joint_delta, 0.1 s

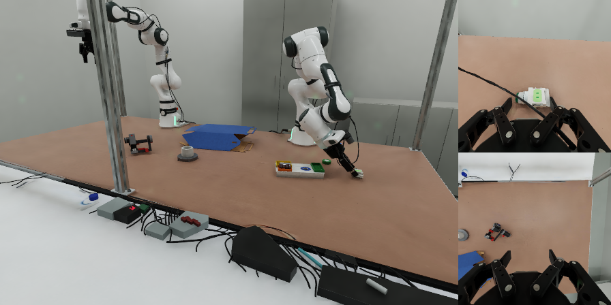R joints 1 3 -6 -85 -3 90 -3, 575 -584 480, 4 -7 -100, -3 -100 7, 89. L joints -15 30 36 -134 64 149 -142, 418 835 19, -13 69 -71, 98 18 -1, 89. Camera 1665 804 487, -85 -41 -32, -43 90 0

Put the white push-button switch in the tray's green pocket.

L507516504512510512493500
